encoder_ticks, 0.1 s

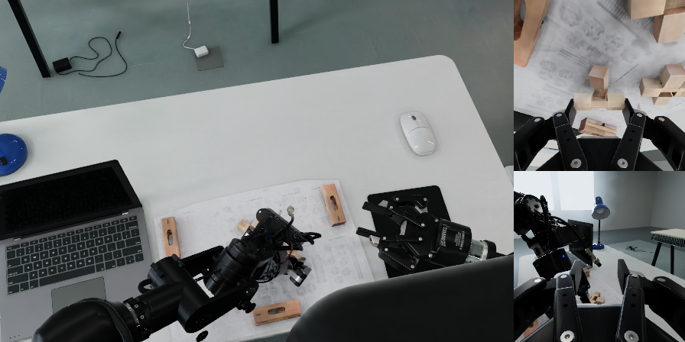R joints 26 -46 6 73 71 57 -34, 332 -156 213, 46 89 1, 89 -46 0, 45. L joints -47 -3 -9 -67 110 -34 17, 349 -36 38, 30 -42 -86, 78 63 -4, 65. Camera 85 72 964, 44 -7 -90, -16 -99 0
2349,1522,2121,2880,2861,2691,1661,45,1513,2016,1945,1286,3304,1663,2240,65

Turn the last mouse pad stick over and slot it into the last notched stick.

2349,1522,2121,2880,2861,2691,1661,45,1523,2010,1959,1278,3321,1671,2268,50
